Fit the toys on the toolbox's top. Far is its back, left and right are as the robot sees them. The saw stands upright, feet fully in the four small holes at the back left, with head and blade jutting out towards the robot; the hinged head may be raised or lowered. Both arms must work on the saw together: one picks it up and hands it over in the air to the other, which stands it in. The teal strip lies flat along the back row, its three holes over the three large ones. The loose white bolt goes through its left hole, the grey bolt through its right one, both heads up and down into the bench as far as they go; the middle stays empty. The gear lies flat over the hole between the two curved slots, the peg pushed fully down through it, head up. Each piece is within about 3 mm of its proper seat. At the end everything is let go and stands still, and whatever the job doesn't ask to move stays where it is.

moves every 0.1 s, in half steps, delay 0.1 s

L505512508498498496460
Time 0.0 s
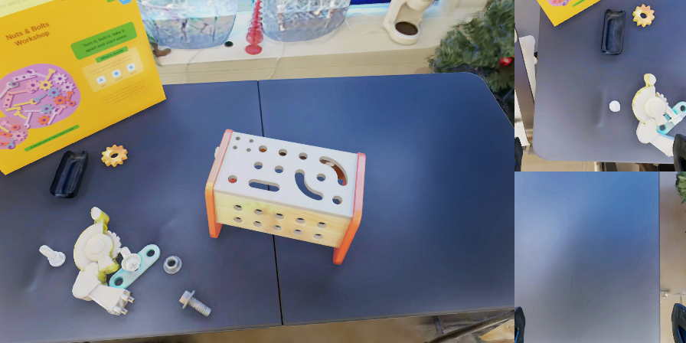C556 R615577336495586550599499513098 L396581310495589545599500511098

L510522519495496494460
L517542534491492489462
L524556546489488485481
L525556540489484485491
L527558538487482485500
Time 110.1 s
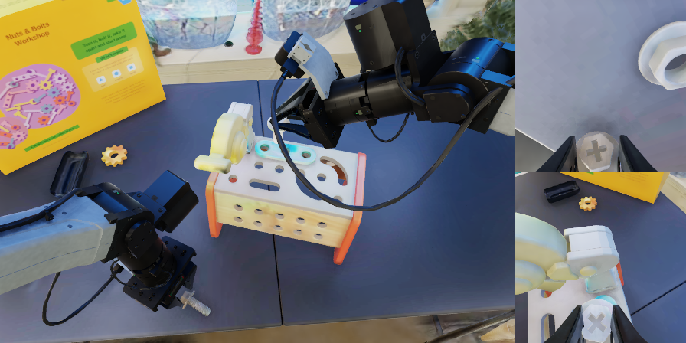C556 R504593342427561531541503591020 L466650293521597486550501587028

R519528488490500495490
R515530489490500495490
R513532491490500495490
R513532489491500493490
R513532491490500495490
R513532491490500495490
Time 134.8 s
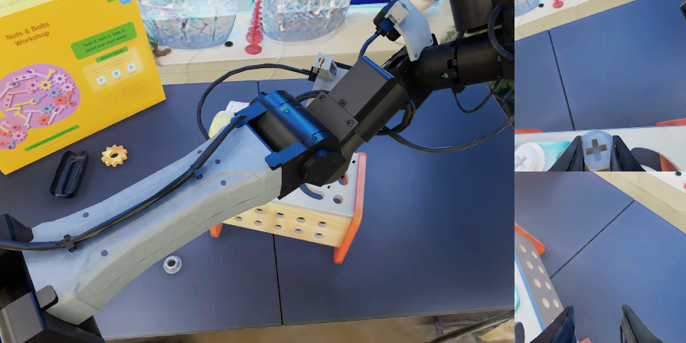C556 R540593360445568549567501574032 L519600343512565575596511475020

L500492502
L500494502
hold
hold
hold
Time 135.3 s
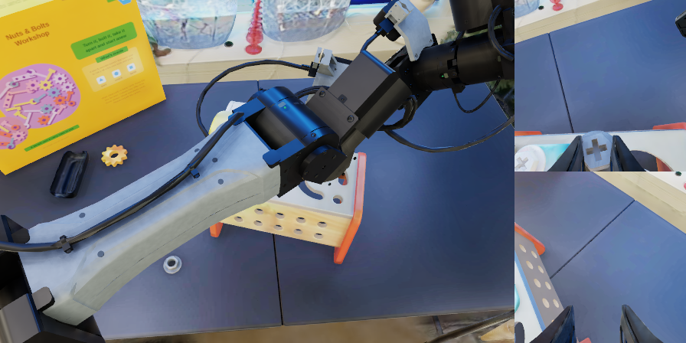C556 R540593360445568549567501574032 L520599344513564576597509476020

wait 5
L494498503
L489494507500498500490
L492496505
L494494503
L496494506
L496494506
L496494506
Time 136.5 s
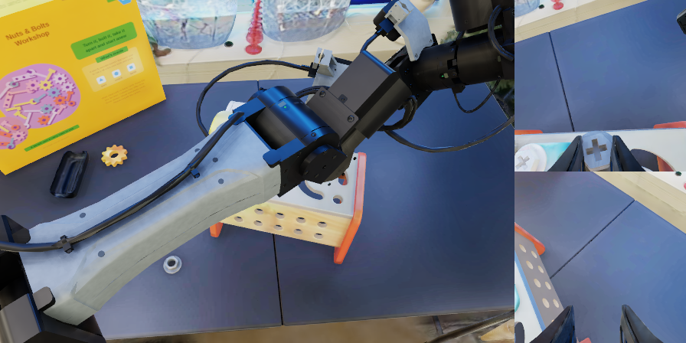C556 R540593360445568549567501574032 L519599343512565575597510476020

L494498505
L496500504
L496500504
hold
hold
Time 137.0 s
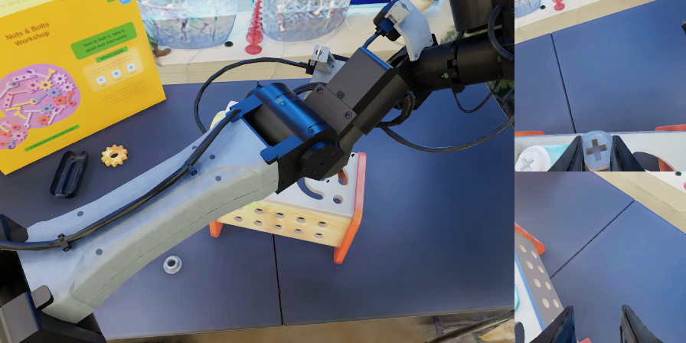C556 R540593360445568549567501574032 L519598344512564576597509477020

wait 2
L504504496
L507506493
L507510493500502500490
L507514493
L503520492
L501518490
L501510490
L501504488
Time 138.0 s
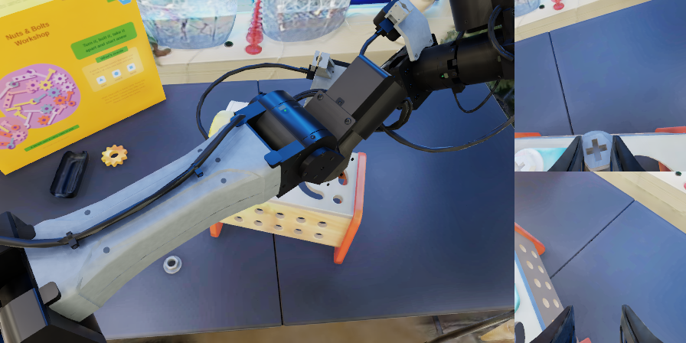C556 R540593360445568549567501574032 L519601345512564576597509477020

L499504488
L499504488
L499504490
L501506492
L500506494
L500508496
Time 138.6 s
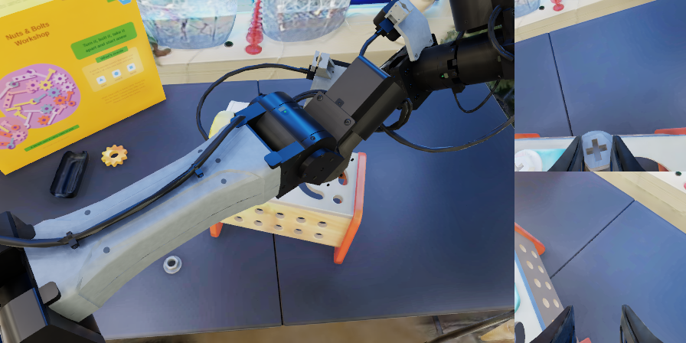C556 R540593360445568549567501574032 L520601345512564576597509477020

L502508498
L504508498
L502510498
L500510498
L498510496
L496512496
L495512494
L495512494
L495512492
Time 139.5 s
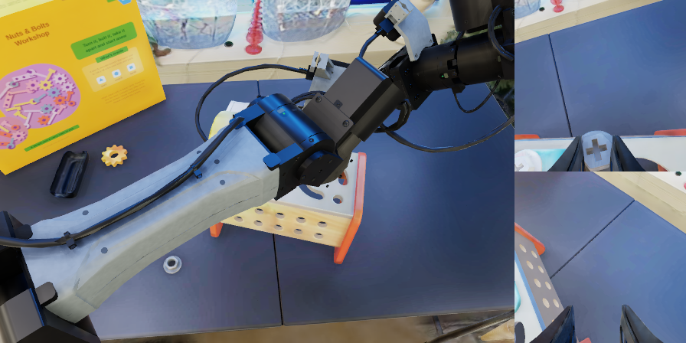C556 R540593360445568549567501574032 L519601345513563577597508477020

L497512492
L497512492496504504490
L497512492496504504490
L499512492496504504490
L499512494496504504490
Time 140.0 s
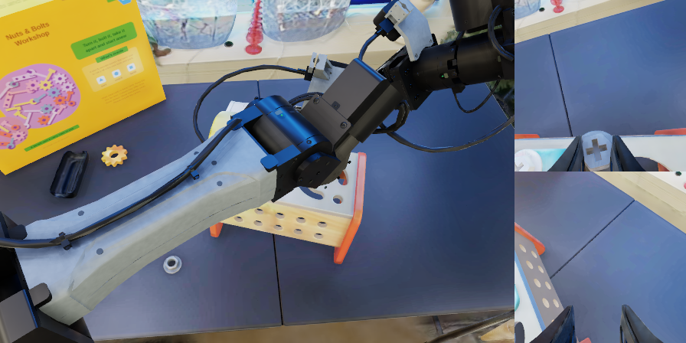C556 R540593360445568549567501574032 L519601345513563577597508477020

L500512494
L502512494
L502510496
L502510496
L502510498
L502508498
L502508498
L502504494502500496490
L503500492509500493490
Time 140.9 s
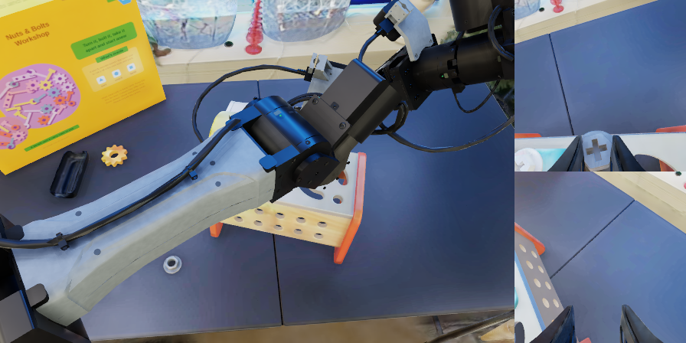C556 R540593360445568549567501574032 L519601344513563577597509476020

L495498490515500489490
L491492487519498486490
L491484487515498491490
L489460493512496495490
L492456495508496497490
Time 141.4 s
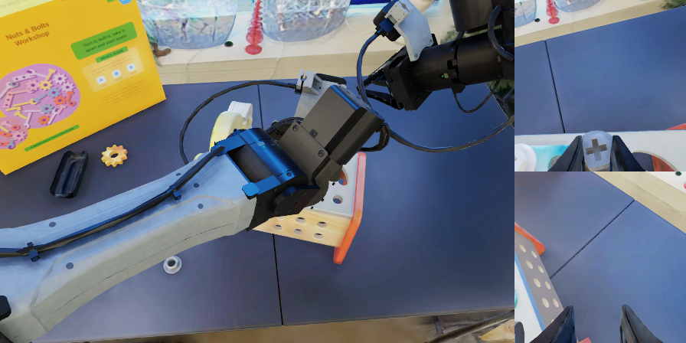C556 R540593360445568549567501574032 L518603343518556581597503476019

L492450497508496497490
L494448498508496497490
L496446500510496495490
L496446504511496493490
L496448504511496493490
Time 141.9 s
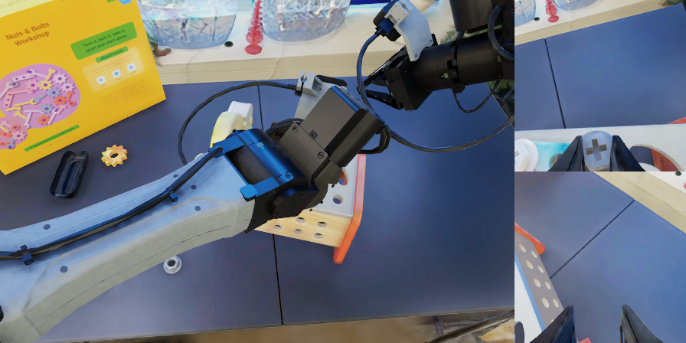C556 R540593360445568549567501574032 L518602342518557580597503475019

L496448504510496495490
L496450504510496495490
L496450506511494493490
L495452508511494493490
L495452508511494493490
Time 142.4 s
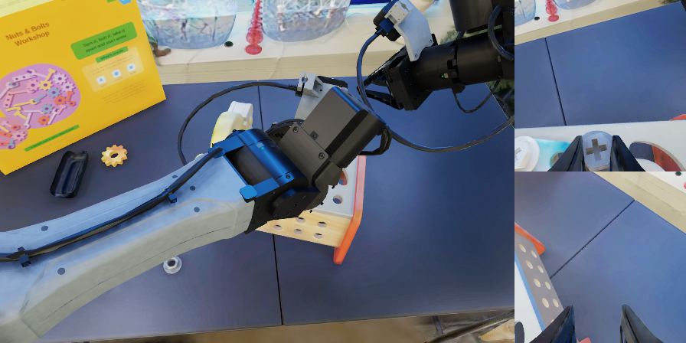C556 R540593360445568549567501574032 L518602341518557580597504475019

L495460508509496493490
L498476506506496497490
L500492504
L504504502
L506508500
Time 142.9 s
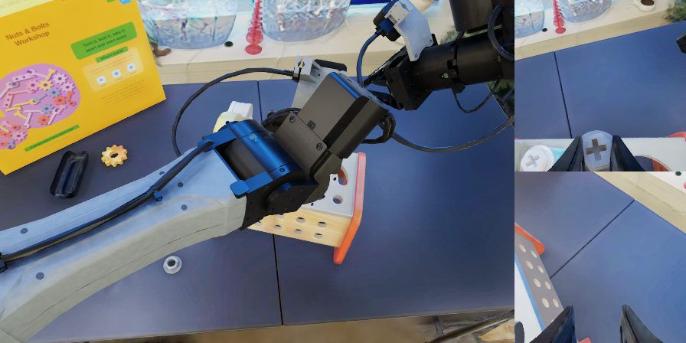C556 R540593360445568549567501574032 L516595342517553583598503478019

L506508500
L506508499
L506510499
L506508499
L506510499
L506510499
L506510499
L506510499
L504508498
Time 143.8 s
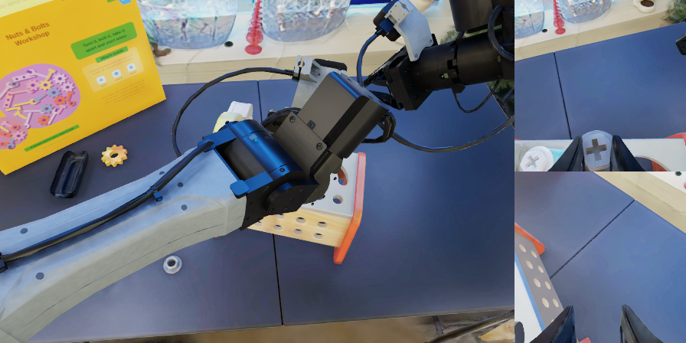C556 R540593360445568549567501574032 L516595342517552583598503478019

L504508500
L504508500
L502508500
L502510500
L500510500
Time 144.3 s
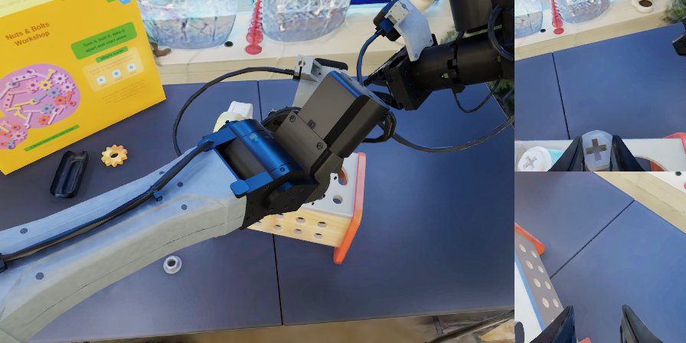C556 R540593360445568549567501574032 L517595342518552583597502478019

L491508491
L483504483496500500490
L481504482
L474500478
L470490475
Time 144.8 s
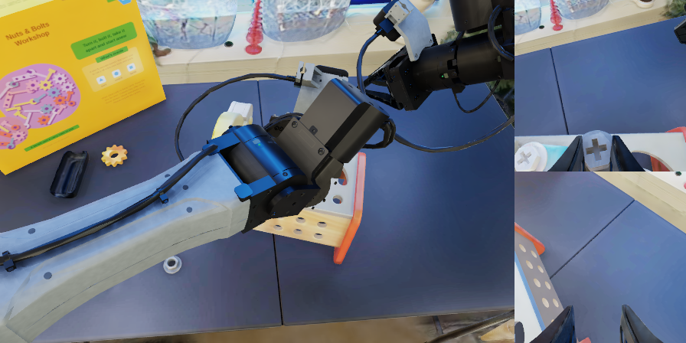C556 R540593360445568549567501574032 L517598341518554582597503477019

L468484475498500498490
L470476475
L470476477
L472480478
L475482482
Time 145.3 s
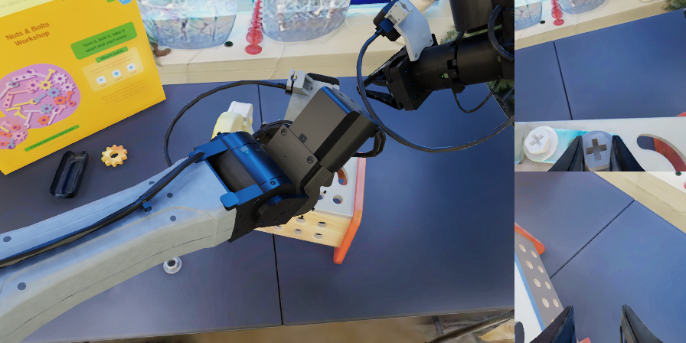C556 R540593360445568549567501574032 L514598338517556581597504477019

L477482484500500498490
L481482486
L481482486
L481484488
L481484488
L481484488
L481484488
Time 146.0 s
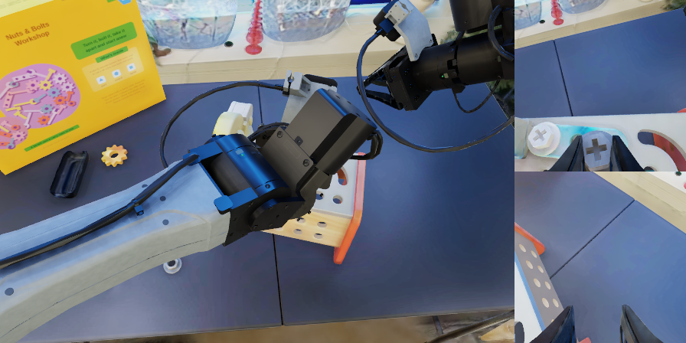C556 R540593360445568549567501574032 L513598337518556581597503476019

L485484491
L490492495
L496502498
L498508500
L498506500
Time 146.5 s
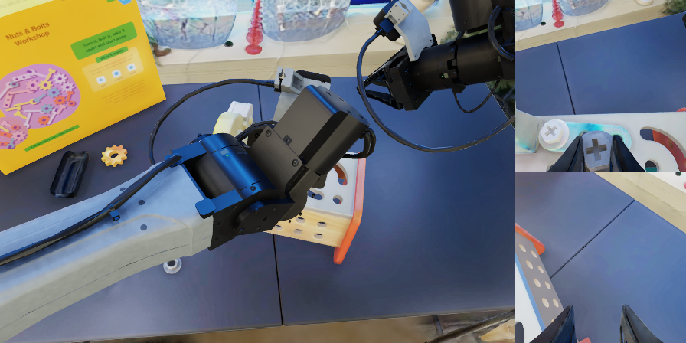C556 R540593360445568549567501574032 L511595336519555582597502476019

L498506500
hold
hold
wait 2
L505500508498498502490
L511502517496498504490
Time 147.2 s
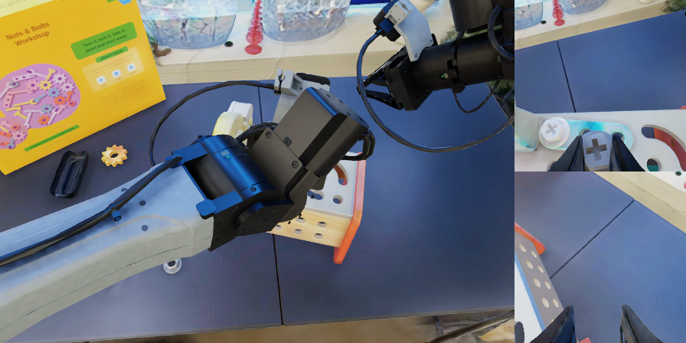C556 R540593360445568549567501574032 L511596336518556581597503476019

L528496530494498503490
L541498538494500503490
L543508536494500505490
L538512531494500505490
L532510531494500501490
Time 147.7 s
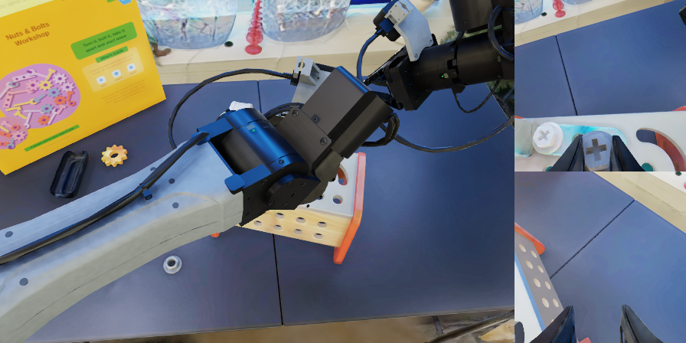C556 R540593360445568549567501574032 L515596338514561578597508476019

L528508528496500500490
L524508528496498500490
L516510525
L512516527
L506520529498496500490
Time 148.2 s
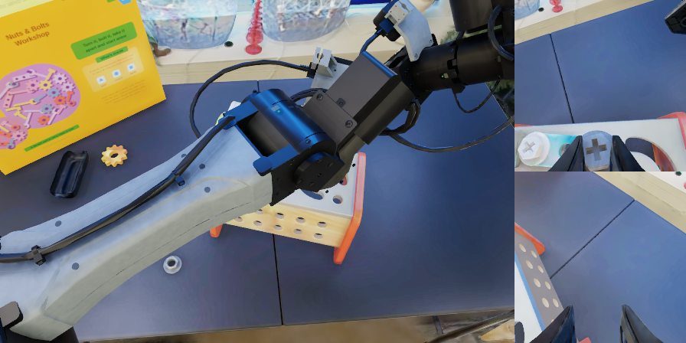C556 R540593360445568549567501574032 L519596340513564576596509475019

L504518528
L504518526
L502516522
L502514518
L502512518
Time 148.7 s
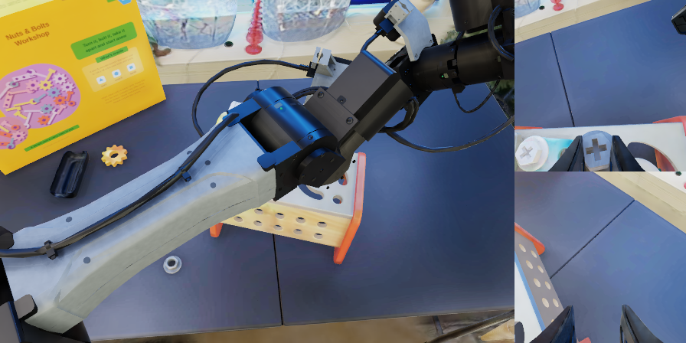C556 R540593360445568549567501574032 L519597341513564576597509476019

L502514518
L502514518
L502514518
L505510516
L505506510
L504498504
L502494502
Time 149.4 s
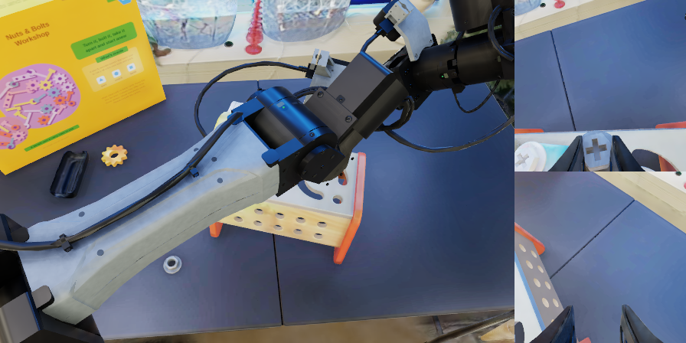C556 R540593360445568549567501574032 L519599344512565575597510477019

L502494500
hold
hold
hold
hold
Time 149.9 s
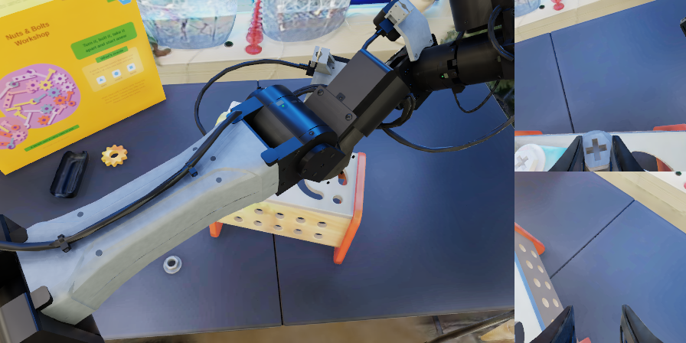C556 R540593360445568549567501574032 L519598344512564576597509477019

L500502494
L501502488500502502490
L501502484
L499504482
L494504481
L494502481
L495494484
L495488484
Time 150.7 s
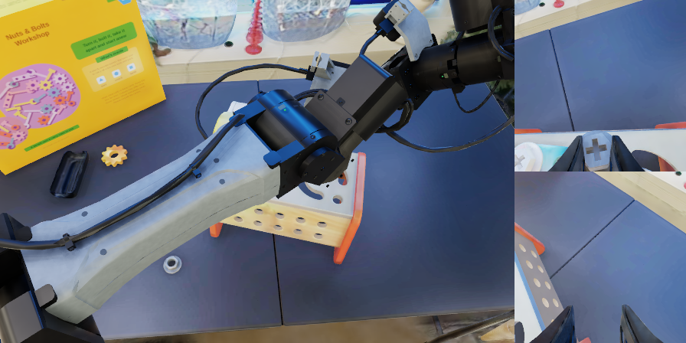C556 R540593360445568549567501574032 L519601344512565575597509477019

L495488484
L495488484
L497488490
L494486496
L494488500
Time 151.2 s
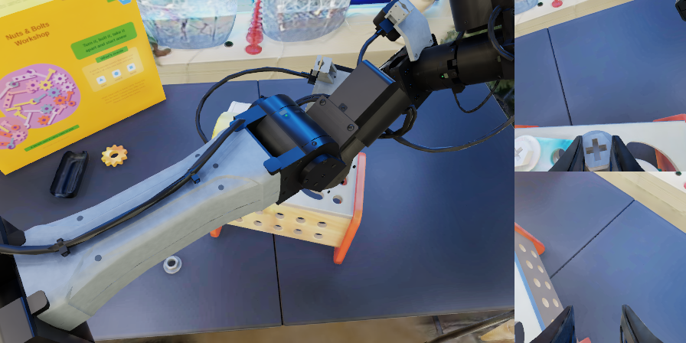C556 R540593360445568549567501574032 L519600342513565575597509476019

L494494501
L496498502
hold
hold
hold
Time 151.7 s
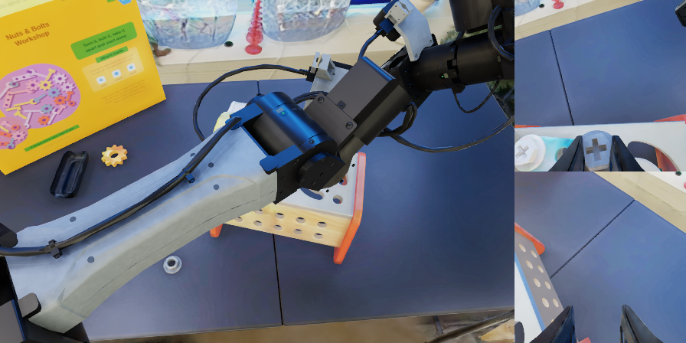C556 R540593360445568549567501574032 L519599341512565575597509476019

hold
L496504504
L494506505
L494510503
L498508504
L500508502
L500508504
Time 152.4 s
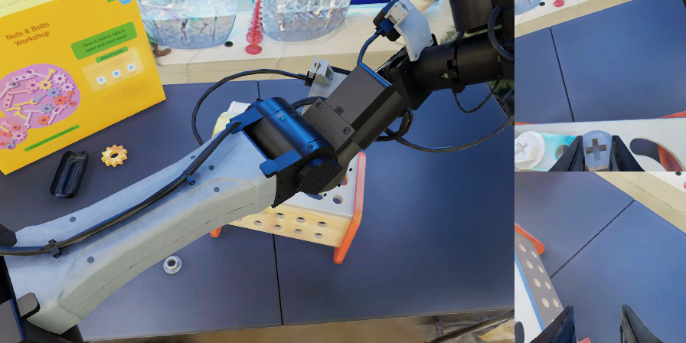C556 R540593360445568549567501574032 L518601341512565575597510476019

L500506504
L500506502
L500506504
L500506504
L502508504
L503508506
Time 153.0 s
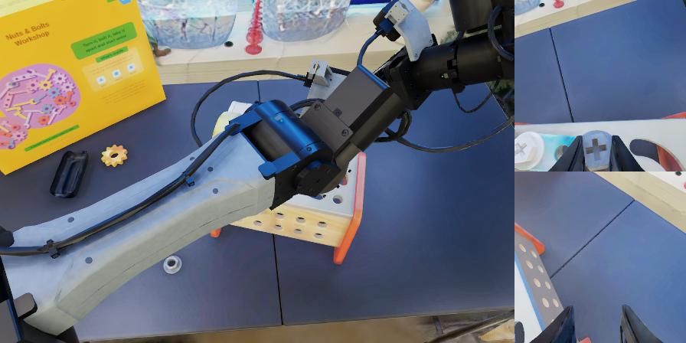C556 R540593360445568549567501574032 L518601341512564576597509476019

L503508506
L505510508
L505510508
L507510511
L507512513
L505512516
L504512518
L504514520
L506514519
L506514519
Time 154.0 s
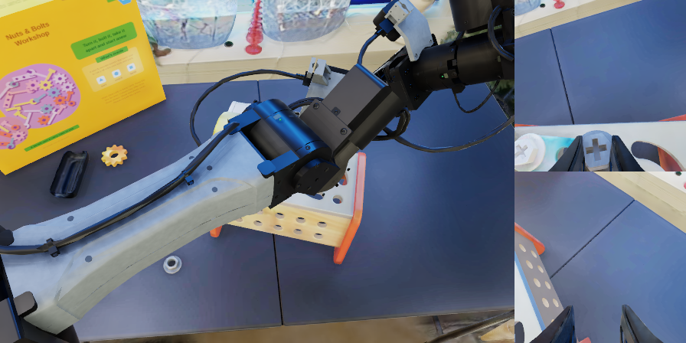C556 R540593360445568549567501574032 L518601342512564576597509477019

L507514517
L509514515
L509514515
L509514515
L509516511
L510518505
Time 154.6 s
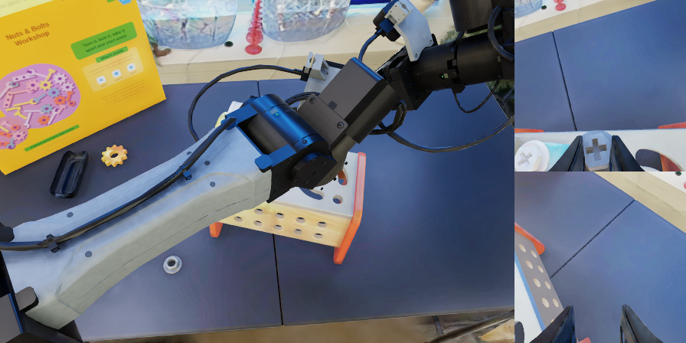C556 R540593360445568549567501574032 L517600344512564576597509477019

L508516501
L506516499
L504514498
L504514498
L502514498
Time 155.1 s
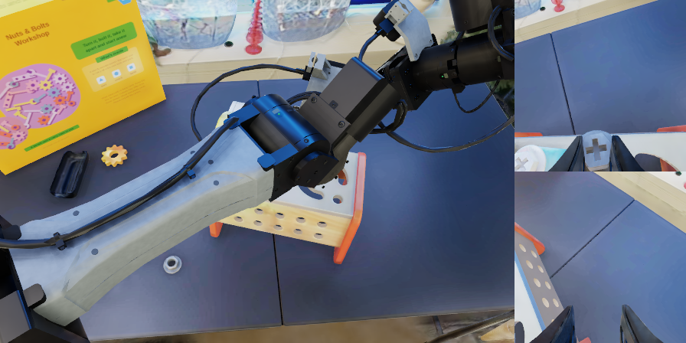C556 R540593360445568549567501574032 L518601344513563576597509477019

L502514498
L500514498
L500512498
L500512498
L500512498
L500512498
L500512498
L500510494502500498490
L501506490507502493490
L491502483513502491490
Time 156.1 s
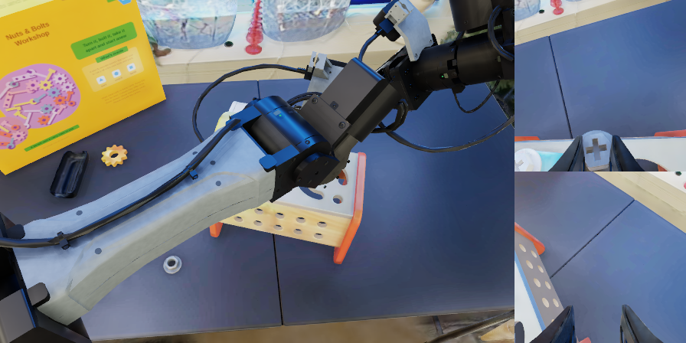C556 R540593360445568549567501574032 L519601346514561578597507477019

L480496474515502489490
L478488474510502495490
L478480474
L482474476501502506490
L484468479
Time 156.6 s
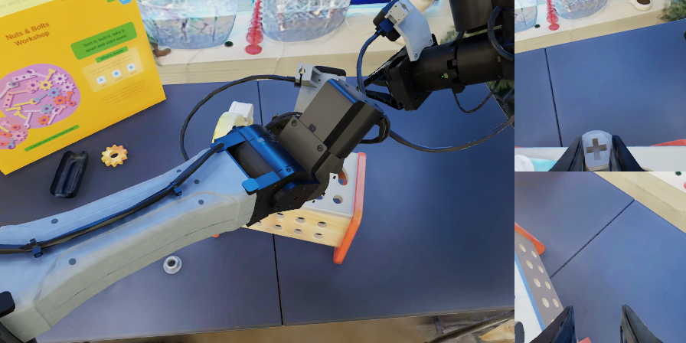C556 R540593360445568549567501574032 L519600345519553582597500477019

L486466481
L486466481
L487466483
L487464483
L487464483
L487464483
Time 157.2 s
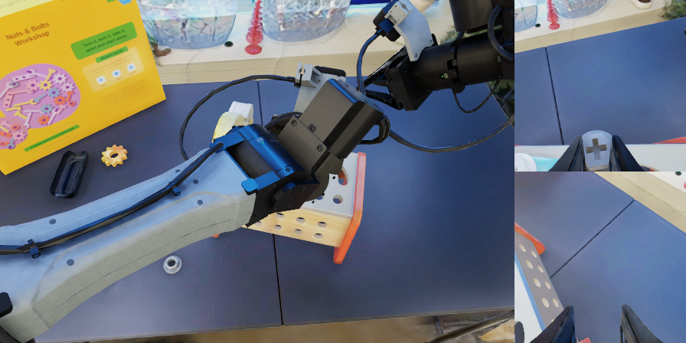C556 R540593360445568549567501574032 L518600344519554582597501477019

L491466487
L493468489
L493470491
L494470496506498495490
L494470500506498495490
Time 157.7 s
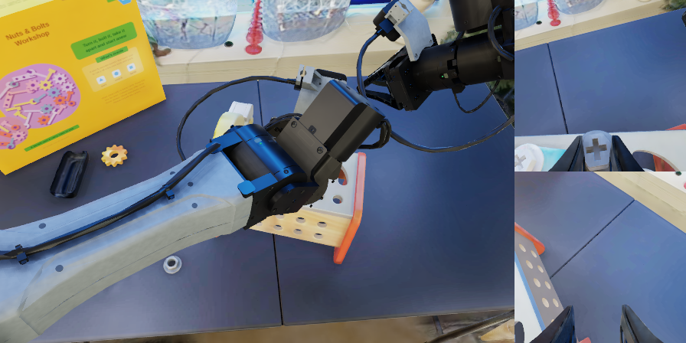C556 R540593360445568549567501574032 L517600342518556581597504476019

L496474502506498495490
L498484504504498496490
L498496504
hold
hold
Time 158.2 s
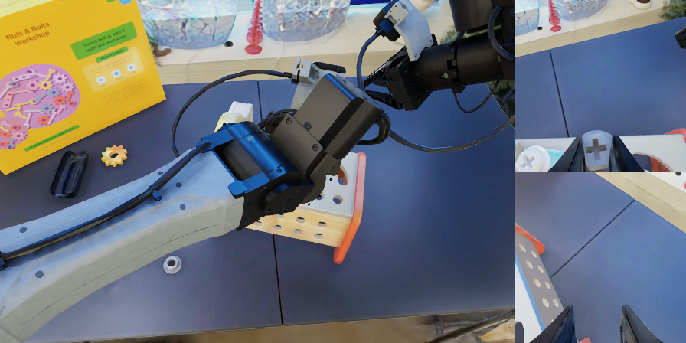C556 R540593360445568549567501574032 L517597342519554582597502476019

L493500491
L484500481
L480496472498500500490
L482486472
L486486477
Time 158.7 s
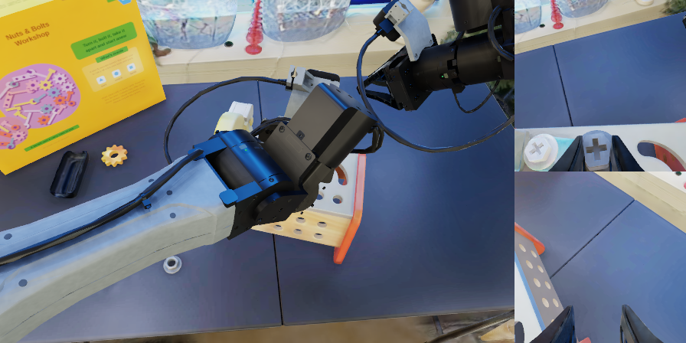C556 R540593360445568549567501574032 L514597339518554582597504476019

L488494481496498498490
L489500485
L489502485
L489500483
L489498483
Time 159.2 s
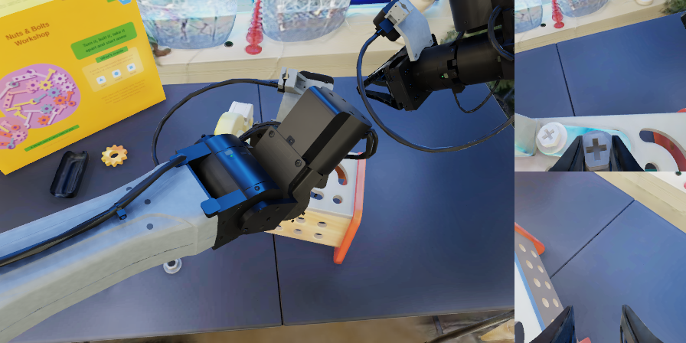C556 R540593360445568549567501574032 L512596336519554582597503476019

L493500487
L495502492
L496504496
L498504496
L498504496
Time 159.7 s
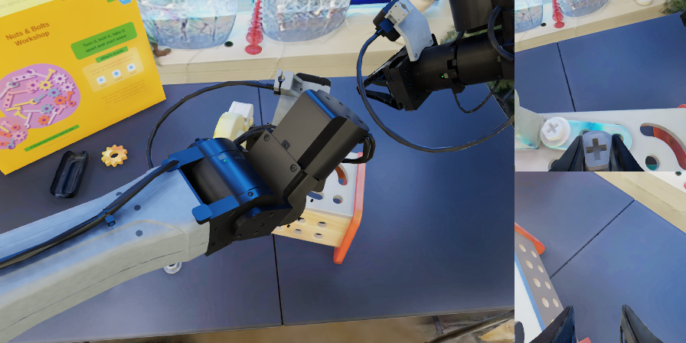C556 R540593360445568549567501574032 L511595335519554582597503476019

L498504496
L498502496
hold
hold
hold
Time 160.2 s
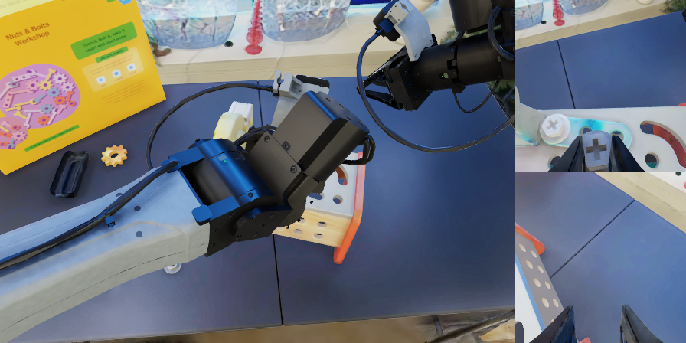C556 R540593360445568549567501574032 L511595334518555581597502477019

hold
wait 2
L505502508498500502490
L511502517494500505490
L524500526491500507490
L541500538494500503490
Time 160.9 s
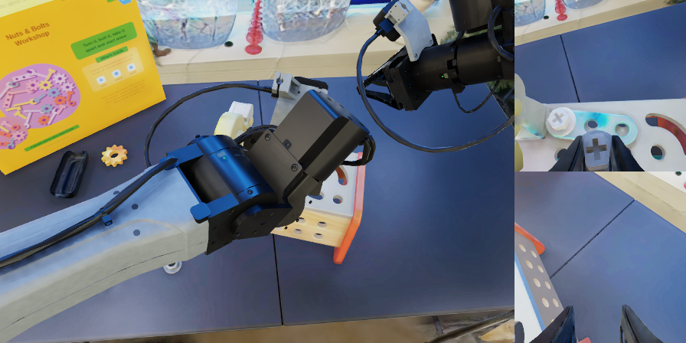C556 R540593360445568549567501574032 L510595334516558580597505477019

L545518536492500505490
L536526529492500505490
L530522529492500501490
L526518526494500500490
L526518528494500500490
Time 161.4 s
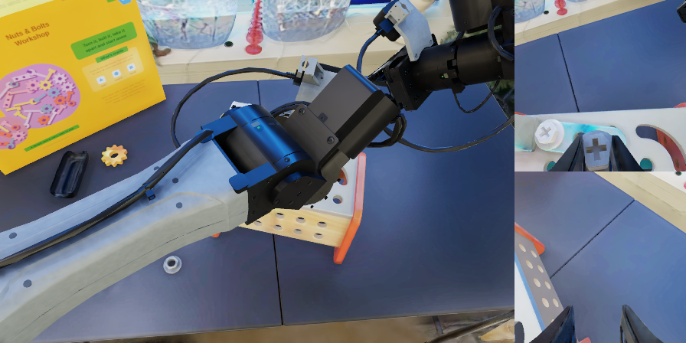C556 R540593360445568549567501574032 L515595337513562578597509476019

L522524530494500501490
L518528530494500501490
L510530529
L508526527
L508524523
